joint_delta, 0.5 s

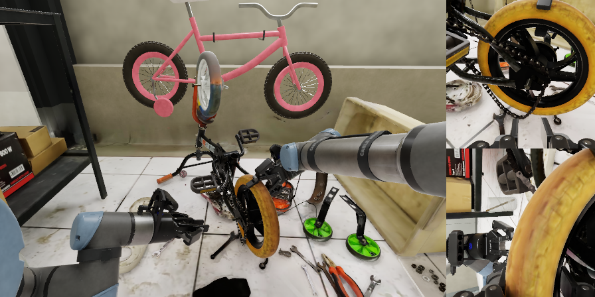R joints -87 -93 -114 -80 154 -19, 428 -197 266, -18 89 -42, 8 -42 -91, 54. L joints -93 -89 -148 7 38 37, 372 -33 200, 36 -81 -46, -89 -44 8, 26. Camera -127 -11 705, 88 -15 -45, -17 -99 0

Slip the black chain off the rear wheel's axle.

R500500500500500500460 L399257567792517431499
